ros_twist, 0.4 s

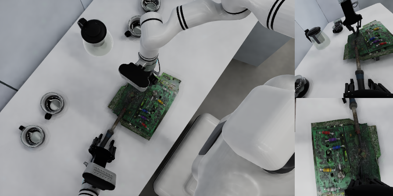R 351 -72 47, -4 16 -99, 100 -2 -4, 14. L 341 178 32, 35 -74 -58, -91 -12 -39, 36. Camera 187 144 1024, 12 -17 -98, -82 -57 0

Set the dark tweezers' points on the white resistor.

right_twist: {linear: {x: 0.000, y: -0.004, z: 0.075}, angular: {x: 0.00, y: 0.01, z: 0.00}}
right_gripper: {position: 0.054}
left_twist: {linear: {x: -0.023, y: 0.024, z: 0.063}, angular: {x: -0.01, y: 0.01, z: 0.00}}
left_gripper: {position: 0.058}
